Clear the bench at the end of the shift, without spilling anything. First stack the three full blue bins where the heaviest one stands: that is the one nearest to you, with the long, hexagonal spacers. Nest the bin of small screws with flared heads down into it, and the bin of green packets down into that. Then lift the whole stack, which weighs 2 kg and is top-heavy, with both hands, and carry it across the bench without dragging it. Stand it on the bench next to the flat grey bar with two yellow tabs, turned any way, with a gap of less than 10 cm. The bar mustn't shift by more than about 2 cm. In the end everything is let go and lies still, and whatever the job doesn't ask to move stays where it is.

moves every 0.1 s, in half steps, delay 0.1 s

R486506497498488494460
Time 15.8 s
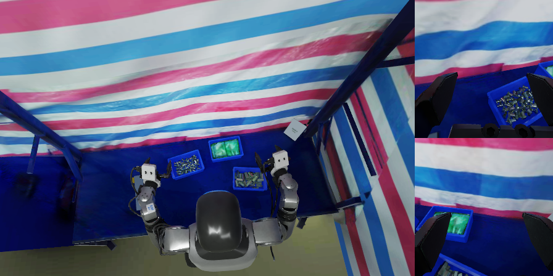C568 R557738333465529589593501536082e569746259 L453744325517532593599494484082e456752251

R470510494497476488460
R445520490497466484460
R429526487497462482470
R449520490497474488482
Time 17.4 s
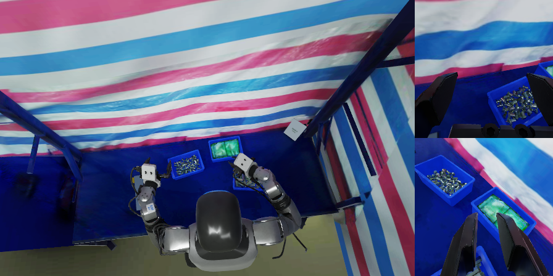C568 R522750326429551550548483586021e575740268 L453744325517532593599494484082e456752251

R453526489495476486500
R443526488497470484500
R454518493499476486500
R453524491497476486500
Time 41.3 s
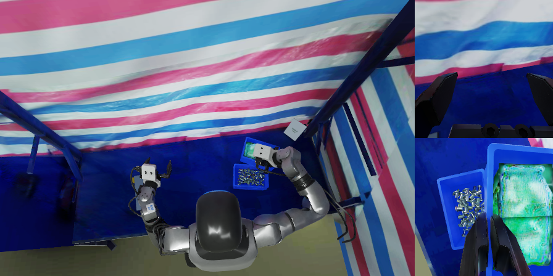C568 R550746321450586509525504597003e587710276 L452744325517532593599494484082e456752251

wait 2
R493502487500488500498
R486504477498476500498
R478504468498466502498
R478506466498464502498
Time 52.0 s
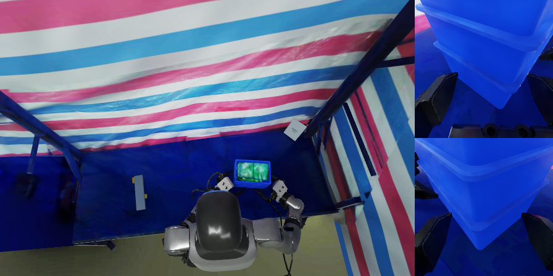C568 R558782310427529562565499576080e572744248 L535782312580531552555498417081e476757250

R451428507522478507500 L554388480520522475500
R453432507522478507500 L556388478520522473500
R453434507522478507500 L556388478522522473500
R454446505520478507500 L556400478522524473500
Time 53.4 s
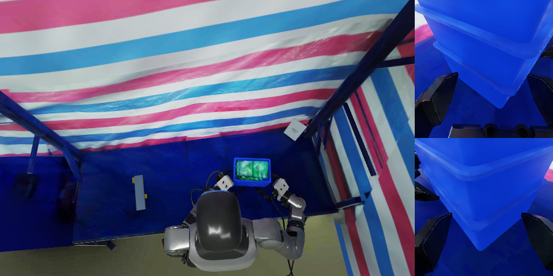C568 R558775311426528561564499577079e574741244 L534776312579532553556497417080e475757249

R423454505521466509500 L532410474522514471500
R409452506523462510500 L520408475524512474500
R400450503521460509500 L512408477522510473500
R388446500521458509500 L500408476522508473500
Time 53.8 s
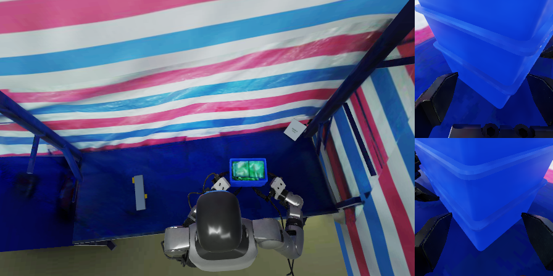C568 R553774311422528557559499581079e574742245 L529775311575531558561498421080e474756244

R380444498521456509500 L492410477522506473500
R372442495521454511500 L481412479522504475500
R368440493523456514500 L475412480524502476500
R364438489521456515500 L471412482526502476500
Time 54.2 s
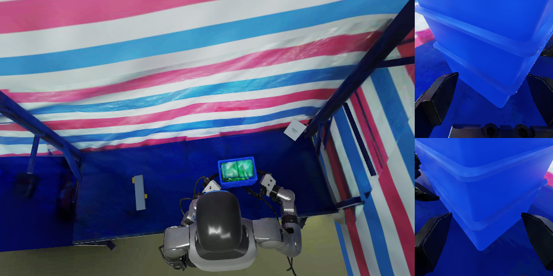C568 R542773312417529547549499587079e573742247 L518774309569532565570498428080e470754237

R363436485521456515500 L471414484526502476500
R363434483521456517500 L471414486528502478500
R363434479521456519500 L469416488529502480500
R361436474519456519500 L469420486529504482500
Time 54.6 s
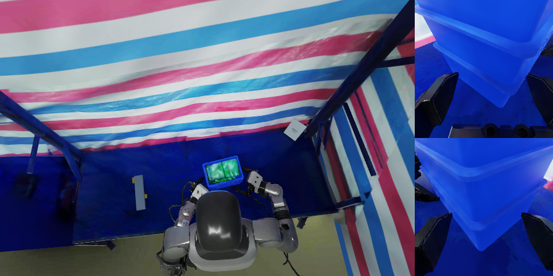C568 R527771312412529537538499592079e571745250 L504772307560531574578498437080e466751229

R362434470519456521500 L469420488529504482500
R360434464519454521500 L467422488529504484500
R360432460518454523500 L469424488531504486500
R363432456518454523500 L469426488531504488500
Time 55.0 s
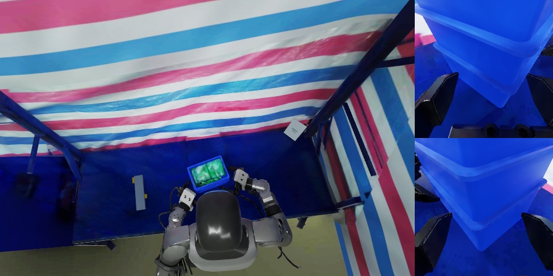C568 R513770312408529526527499596079e567747256 L490772304551531580585498447080e463746223

R363434452516454523500 L469428488533504490500
R363436450514454525500 L467434488531504490500
R363438447512454525500 L467438490531504492500
R363440445512456525500 L467444490530506494500
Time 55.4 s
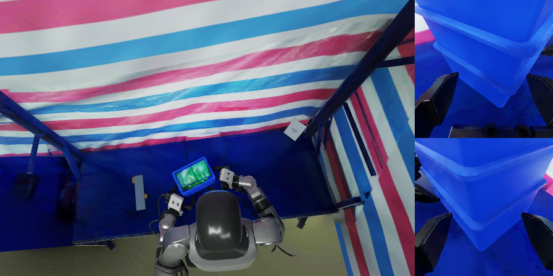C568 R498770311406529516516499599079e561749262 L477771301541531586590498457080e462742218

R364440443514456525500 L464446492530506496500
R370444443514458525500 L468452494530508498500
R376446443514460525500 L474456498530510500500
R389448446514466527500 L484462503530514502500
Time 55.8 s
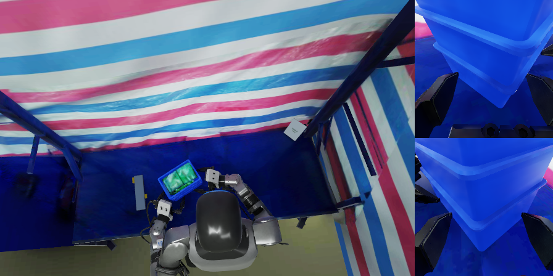C568 R484772309405530506506500600079e553750267 L465774297532530590594497467080e462740216

R397450447514468527500 L492464505530516502500
R419442452514470527500e457496515 L509456511528520502500e495510514
R425442455514472527500 L515456515530520502500
R435434457514474527500e473496514 L527450520530522504500e495512514
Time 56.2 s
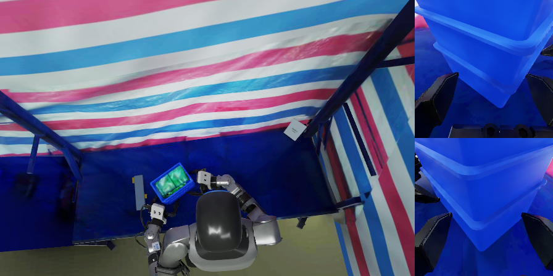C568 R477776308405530502502500600079e548750270 L458777294529531591596496471079e462740216

R431440457514476527500 L521460519528522504500
R431442457514476527500 L523464520528522504500
R435438457512476529500e469496512 L525460520528522504500e495514518
R437438460514476529500 L527462520528520504500
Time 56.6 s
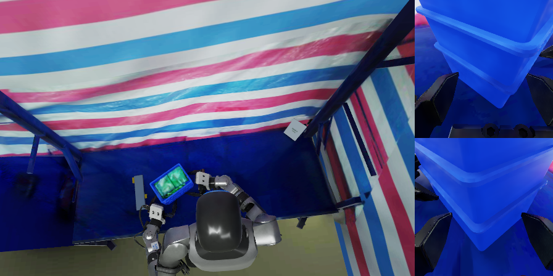C568 R476779308405531502502500600079e547750271 L456780294529530591595496470079e461742218

R441442458512476527500 L529464518526520504500
R445450460510476525500 L531470516524520506500
R449456456507476521500 L531474512520520505500
R451458457507476519500 L529480510516520503500
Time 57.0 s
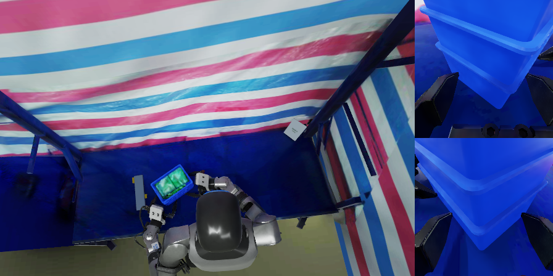C568 R476782307405531503503500600079e546749272 L456781294530529591595496470079e462743219

R457464459505478514508 L526486506510518503509
R462474463503480510500 L520492501506514502500
R470476470503484508514 L512494499502512502514
R475480478503486508500 L504498496502508504500
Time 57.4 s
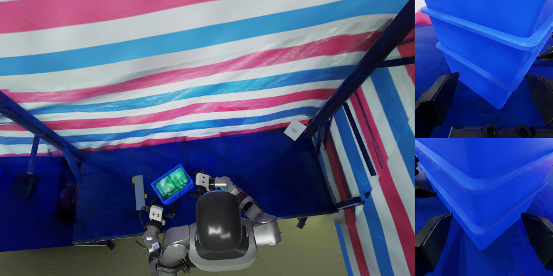C568 R476782307405531503503499600079e546749272 L456781293530527591595497470080e462743219

R475478478503486508500 L504496498502508504500
R481480485504490506500 L496498496500504504500
R485482491502492504500 L492500493
R488484495502494504500 L488500493498502504500
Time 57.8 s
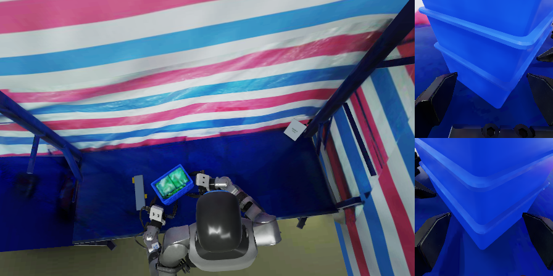C568 R476782307405530502502499600082e546749272 L457781293531527591595497469082e462743219

R490484497504494504500 L489502491
R494482498504494504500 L487498489
R498480498504494504500 L485496485
R498478498502496504500 L483492483
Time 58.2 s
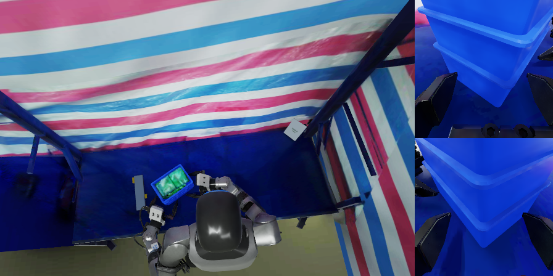C568 R477782306405530500500499600082e546749272 L457781293533527590594497467082e462743219

R494482500 L483494487
R492484501 L483496491498496506500
R490486501 L484498495498496506500
R490486501 L484500495498496506500
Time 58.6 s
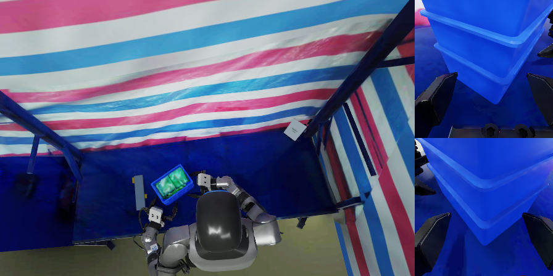C568 R477781306405530499499500600082e547749272 L457780292534527590594497466082e462743219

R490488501 L484502493
R490488501 L484504493
R492490501 L488504493
R494492500 L492502495
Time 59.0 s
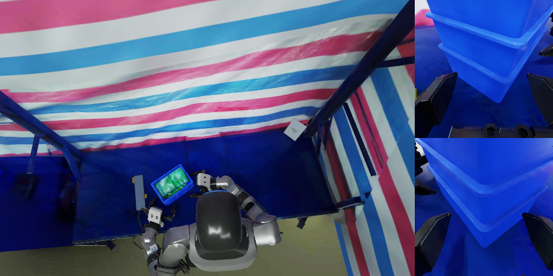C568 R477781306404530499499500600082e547749272 L455780291532528591594498467082e461742218

R494492500 L496500498
R494494500
R496494500
R496496498
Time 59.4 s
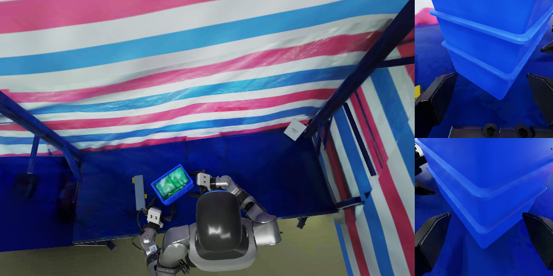C568 R477780307404530499499499600082e548749272 L455780291532529590595498468082e461742218

R496496498
R496496498
R498498498
R498498498
R498498498
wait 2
R518488499 L493492479
R534480498 L488484465
R536482500 L488480469
R542468505496504496500 L486452473
R549450509494506494500 L486430469
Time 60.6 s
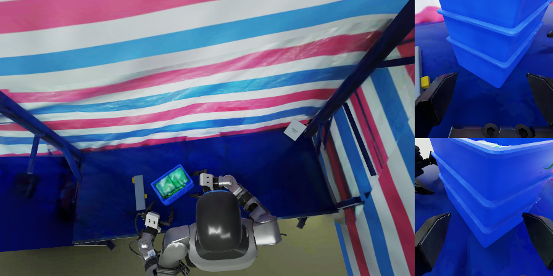C568 R479775305404526497496496600082e551749271 L453779286531530590595499468082e461738215

R540460507496506496500 L489442479
R524486508494506496500 L494466498506500496500
R514508507494506496500 L496488504
R515514509494506494500 L496496502
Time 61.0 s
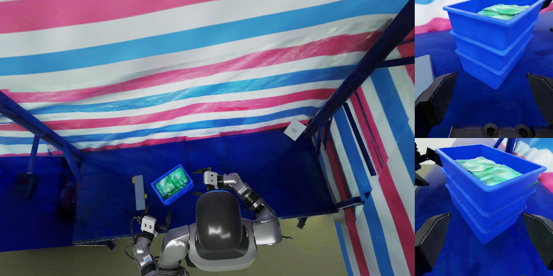C568 R483768305404527497495496600082e556749270 L452771282532529590594499467082e461733211

R515514509494506494500 L496498502
R515516509494506494500 L496498502
R512512507494506496500 L496498502
R508508505
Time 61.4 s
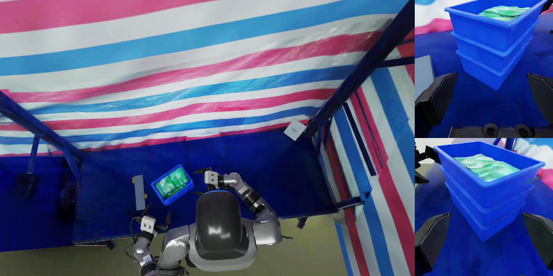C568 R484768306404528497496497600082e556749270 L451771282532529590594498467082e461733211

R504506502
hold
hold
hold
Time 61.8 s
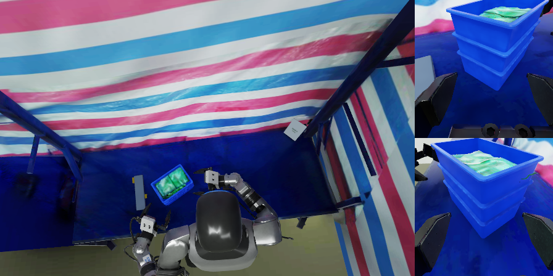C568 R485769306404529498498499600082e556749270 L451771282532528591595498468082e461733211

hold
hold
hold
hold
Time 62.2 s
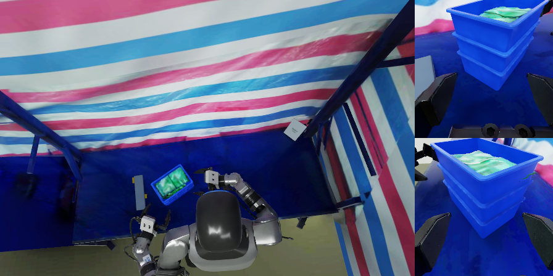C568 R485769306404529498498499600082e556749270 L451771282532528591595498468082e461733211

hold
hold
hold
hold
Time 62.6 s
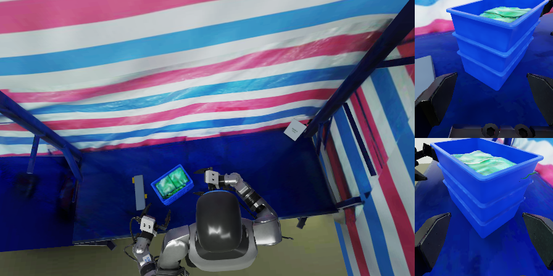C568 R485769306404529498498499600082e556749270 L451771282532528591595498467082e461733211

hold
hold
hold
hold
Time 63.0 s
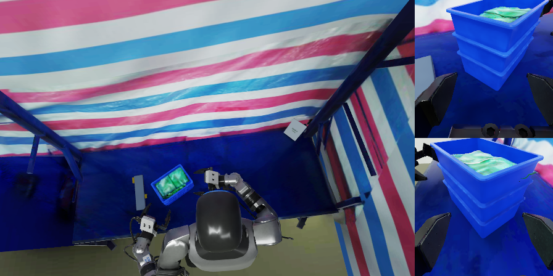C568 R485769306404529498498499600082e556749270 L451771282532528591595498467082e461733211

done
